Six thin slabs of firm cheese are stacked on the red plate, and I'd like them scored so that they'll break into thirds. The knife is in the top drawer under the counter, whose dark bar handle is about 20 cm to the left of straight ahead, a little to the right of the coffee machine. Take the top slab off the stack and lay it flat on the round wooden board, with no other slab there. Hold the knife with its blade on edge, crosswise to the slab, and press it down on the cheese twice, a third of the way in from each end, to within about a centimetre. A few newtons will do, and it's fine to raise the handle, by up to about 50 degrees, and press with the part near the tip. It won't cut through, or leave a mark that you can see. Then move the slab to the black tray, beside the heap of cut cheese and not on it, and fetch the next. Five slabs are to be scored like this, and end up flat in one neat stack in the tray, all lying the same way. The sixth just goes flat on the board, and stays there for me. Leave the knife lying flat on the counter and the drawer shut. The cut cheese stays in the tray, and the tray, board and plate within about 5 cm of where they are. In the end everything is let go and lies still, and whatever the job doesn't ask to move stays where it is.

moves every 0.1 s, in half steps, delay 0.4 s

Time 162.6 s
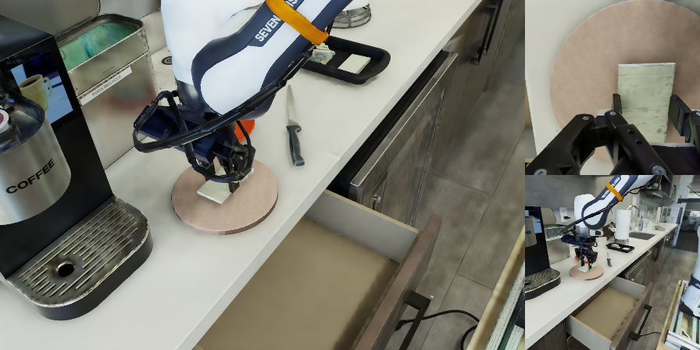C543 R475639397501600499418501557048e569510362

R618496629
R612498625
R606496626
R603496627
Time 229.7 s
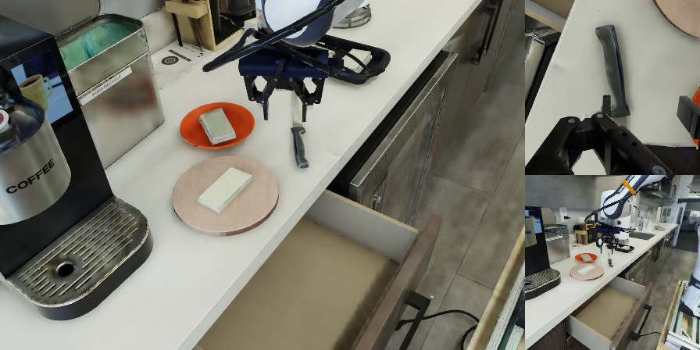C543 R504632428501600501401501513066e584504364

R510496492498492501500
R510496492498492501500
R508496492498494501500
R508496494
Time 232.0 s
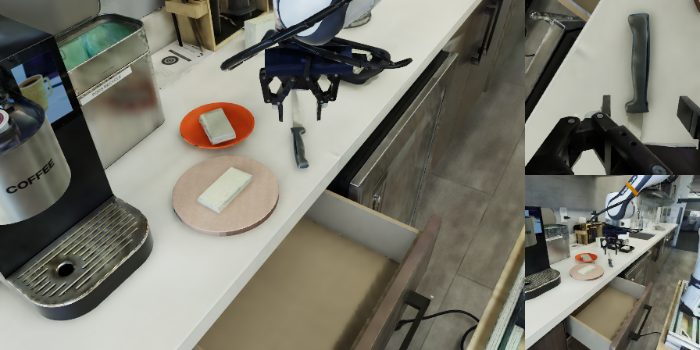C543 R510636429501600499400501503066e585504365

R492528506
R492516506
R493508504
R493504504
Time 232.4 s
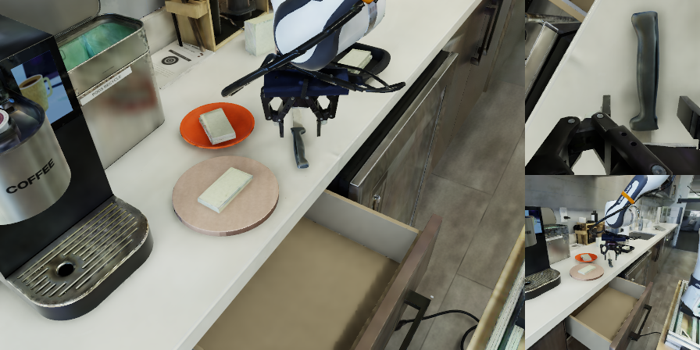C543 R510645430502600499400502505066e579506367

R493502504
R495504503
R498504501
hold
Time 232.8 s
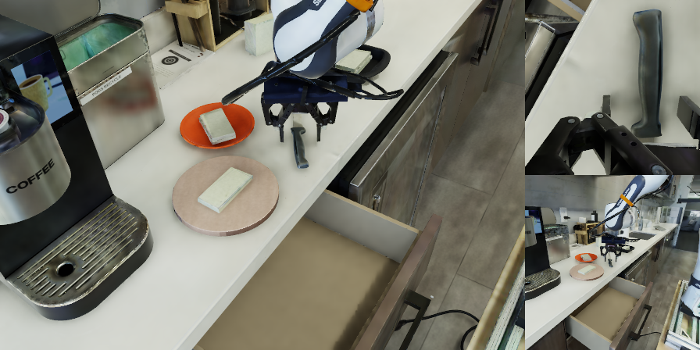C543 R510647430502600500400502506066e577507368

hold
hold
hold
hold
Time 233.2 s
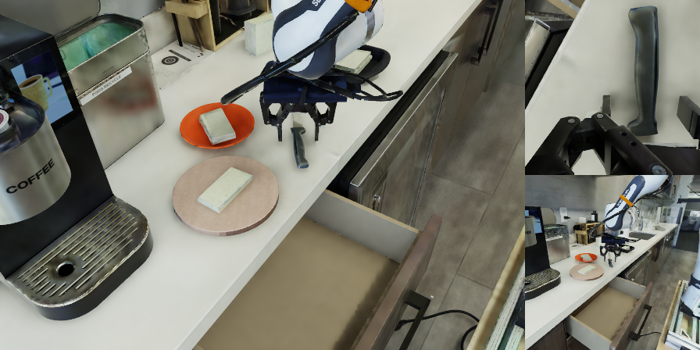C543 R509647430501600500400501505066e577507368

R500498500500500500460
R500498500500500500460
R500498500500500500460
R500498500500500500460
R500498500500500500460
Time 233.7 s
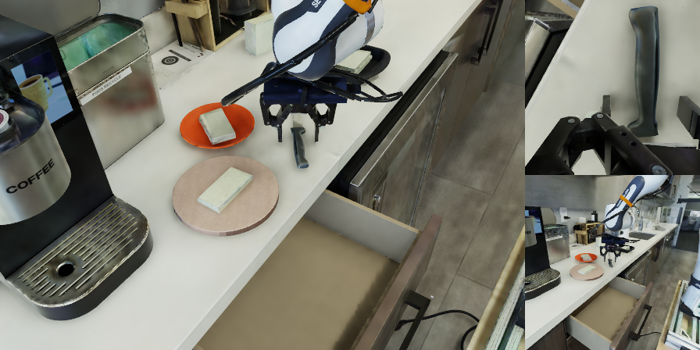C543 R509648430501600500400501505064e577507368

R500498500500500500465
R500498500500500500470
R500498500500500500470
R500472500500500500470
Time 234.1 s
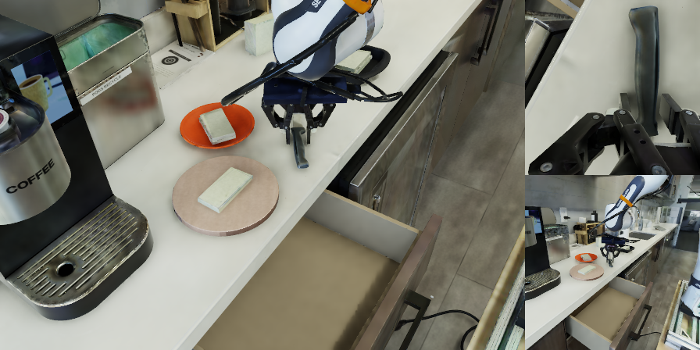C543 R509648430501600500400501505032e577507368

R500446500
R499396494497500503490
R501354486493500504490
R501330453481496518490
R502324424470494530490
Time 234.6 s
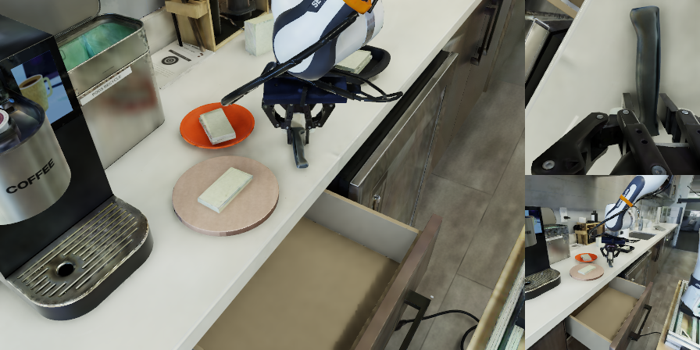C543 R509647430500600500400500505030e578507367

R504340396457490543490
R509360377448486554490
R516380370445486559490
R518390371444484561490
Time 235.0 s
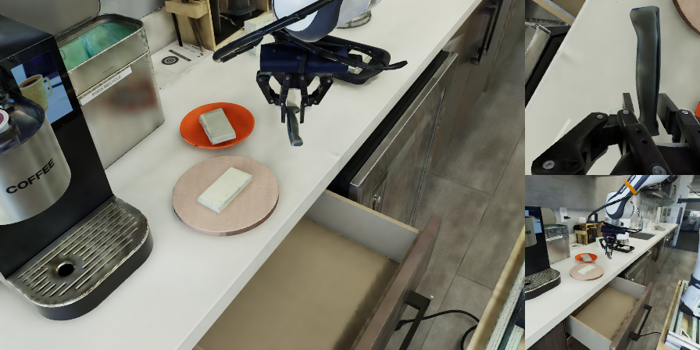C543 R506630428494600496400494505030e588503364

R518404371444484563490
R514412370442484562490
R512426369442484564490
R510438371442484564490
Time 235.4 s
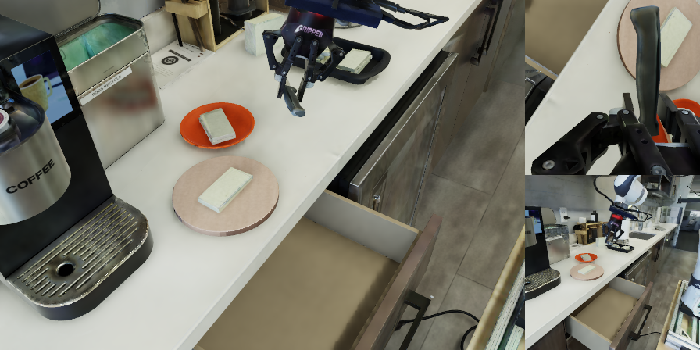C543 R505610413469591472405469504030e606499359

R505456374444486563490
R504468378444486561490
R501480381444486561490
R500492387445486559490
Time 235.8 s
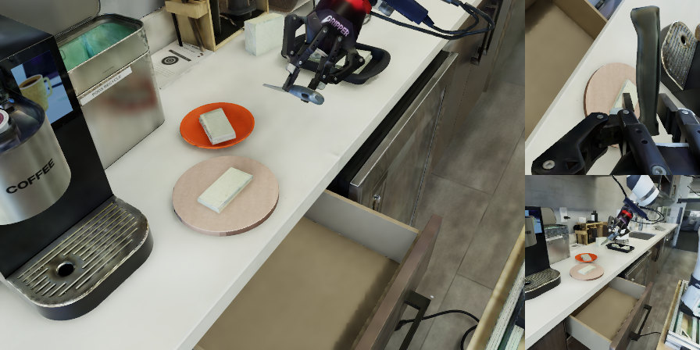C543 R506598396446565447419442510030e618499358

R495522408451488552490
R488550427459488544490
R485574459473492527490
R481590483485492513490
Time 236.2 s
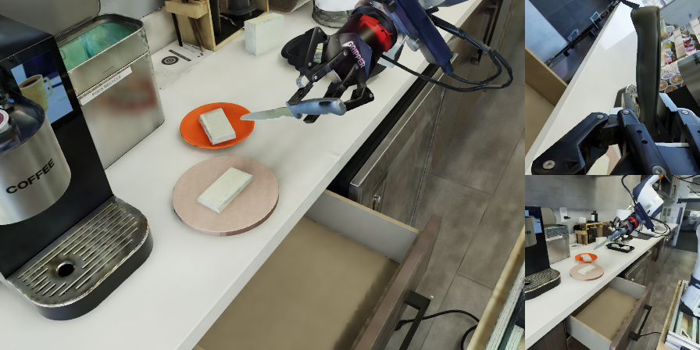C543 R507593378435528430441423524030e618500361

R481586502493492504490
R481572510496492501490
R486546509496492499490
R490522506496492499490
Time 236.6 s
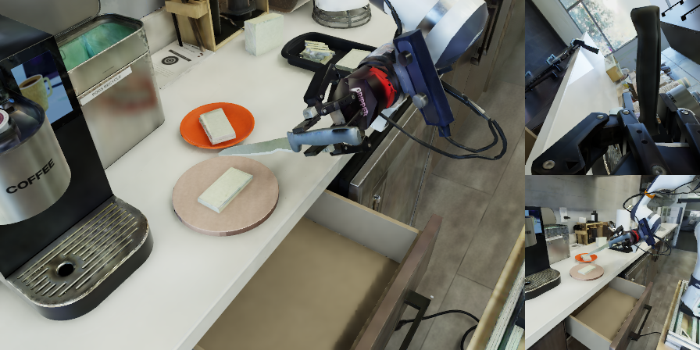C543 R507598366434498425459418539030e597501366

R495504505494494499490
R495492505494496501490
R497486503494496501490
R498486501494496501490
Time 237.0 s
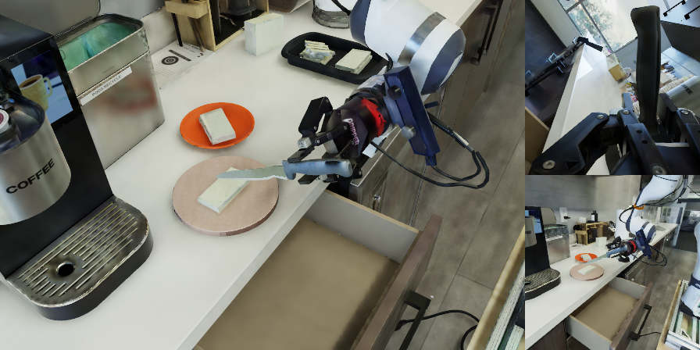C543 R505609367434497425459417539030e577507368

R500490502494496499490
R500496502495496497490
R502500500497498497490
hold
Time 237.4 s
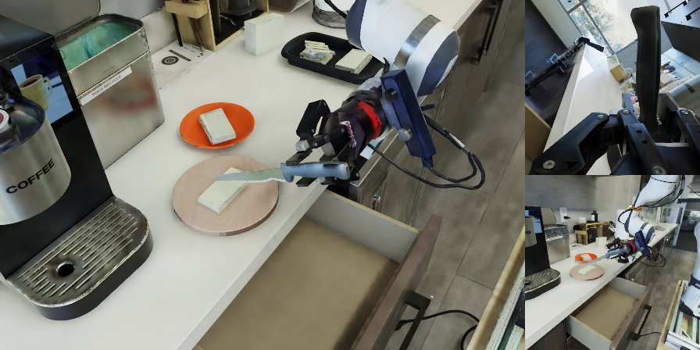C543 R504610367435496424460417538030e574508368

hold
hold
R502502499
R505508497
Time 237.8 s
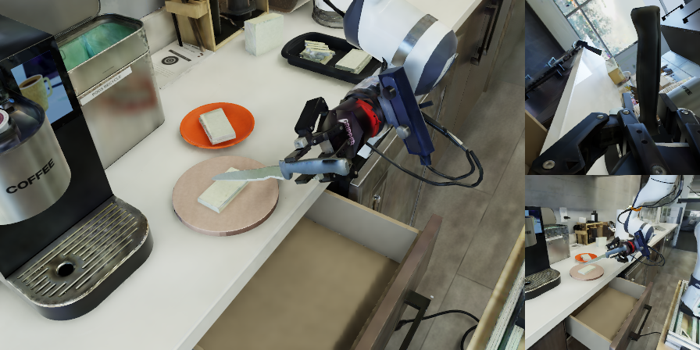C543 R504609367436495424459417539030e573509368

R507514496
R510518494
R510520492
R510522492
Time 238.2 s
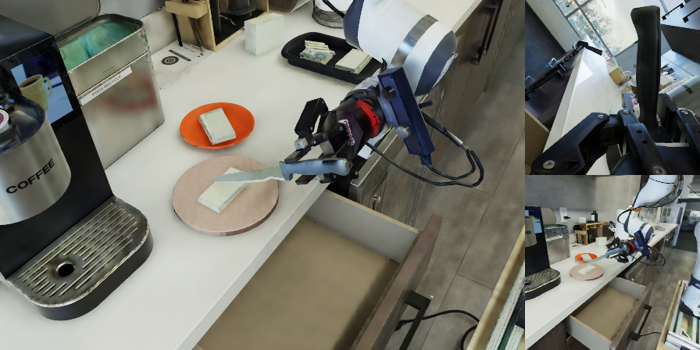C543 R504609367436495424459418540030e573509368

R509522490
R509522490
R509522490
R508522492505500505490
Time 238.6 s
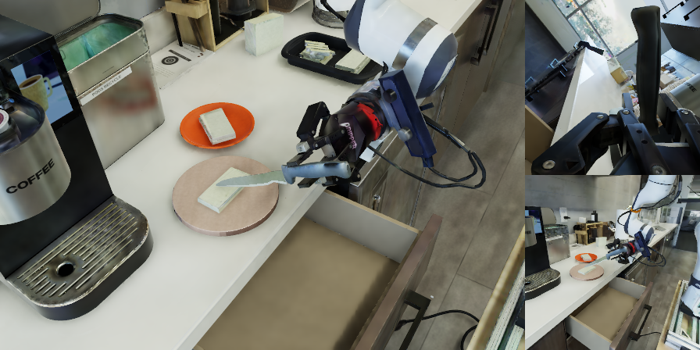C543 R505611367436495424457419541030e571510368

R508524492
R509526490
R508524492
R506522491
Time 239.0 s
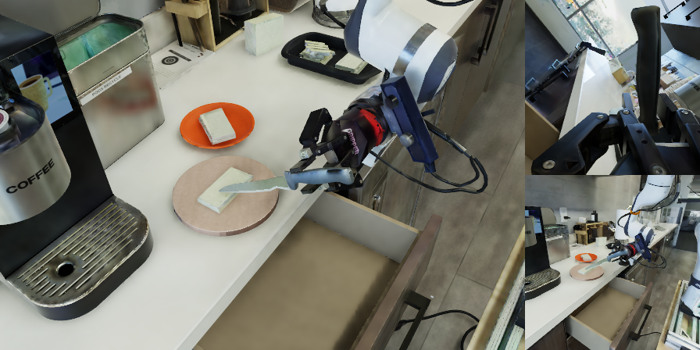C543 R506613366436495423457419541030e569512369

R506522491
R504520491
R504520491
R504520491
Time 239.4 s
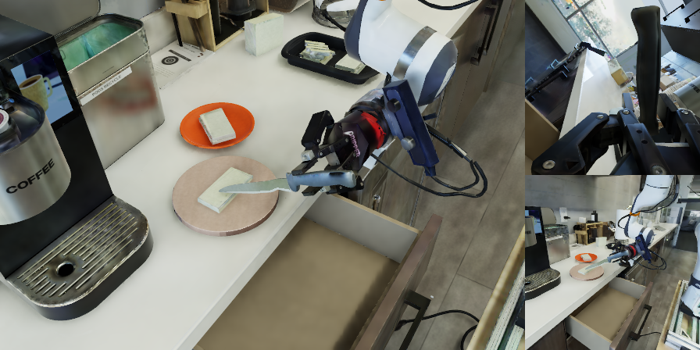C543 R507614366436494423459418541030e568512369

R504520493
R504516493
R503514495
R503512497
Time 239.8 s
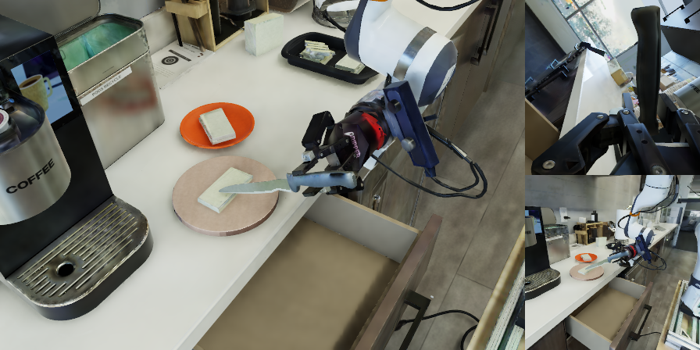C543 R507614366436494423459418540030e568513370

R503510497
R502510499
R502510499
R500508498
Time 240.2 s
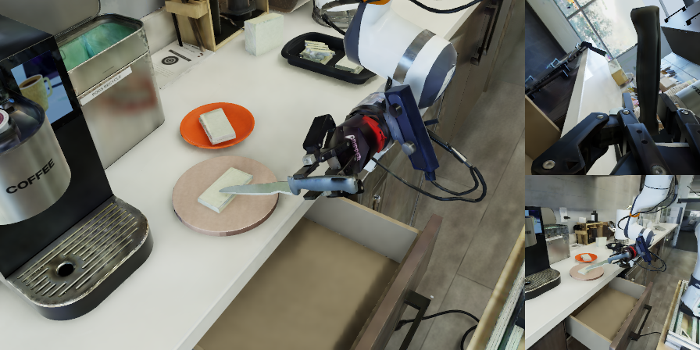C543 R507615365436494423460417539030e567513370

R500506500
R500504500
R500504500
R500504500
hold
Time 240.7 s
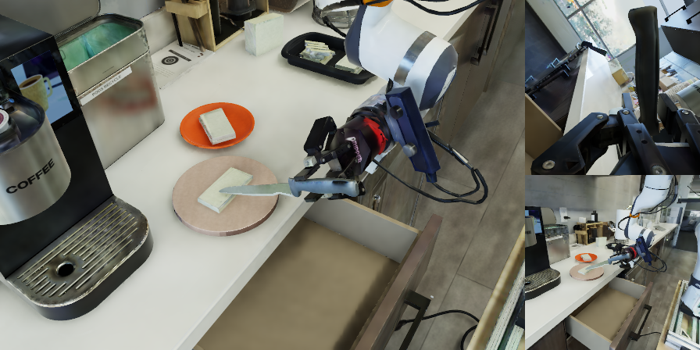C543 R507616365436494423460417540030e567513370

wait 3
R492482506
R485462511
R477434517
R470408522
R478402534
R487398544504500507490
R510418554504498511490
R526440555503498513490
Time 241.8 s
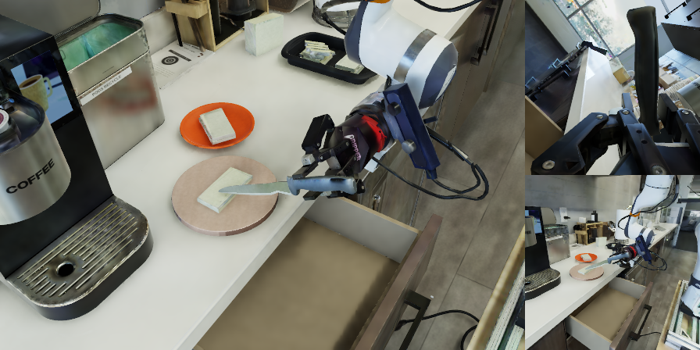C543 R506615366436496423457420541030e569512369

R530466540503498513490
R529482523503496515490
R525490508503494515490
R523492499502494517490
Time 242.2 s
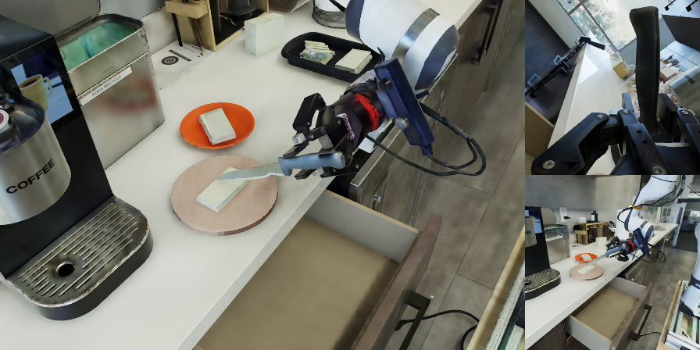C543 R504609371435499424454421541030e576508369

R517484498502494519490
R513480499502494517490
R510476500501494515490
R508474500501494513490
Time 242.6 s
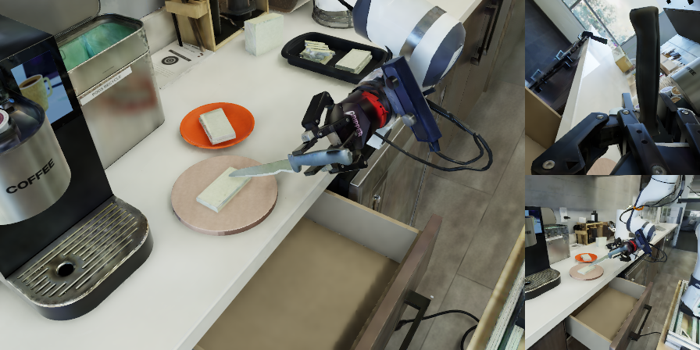C543 R508612374433500425453422542030e575509370

R508472502499494512490
R508472500499494512490
R508474500501494513490
R503476503502496511490
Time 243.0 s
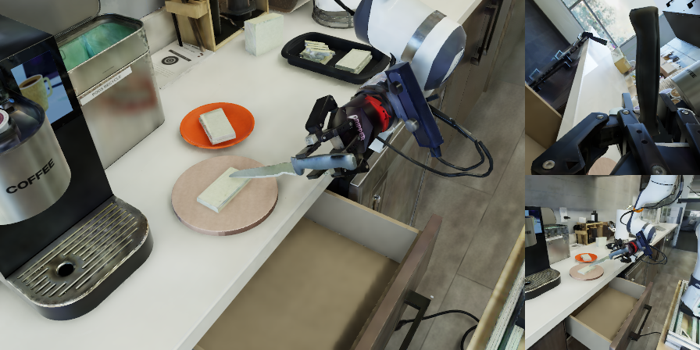C543 R508613374433499425455421541030e573510371

R499478506504498511490
R497482505503498507490
R497488503
R500492502
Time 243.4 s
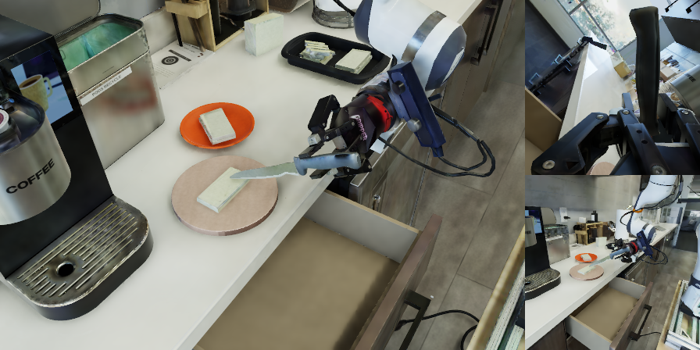C543 R510612373435497424455420541030e573510371

R500496500
hold
hold
hold
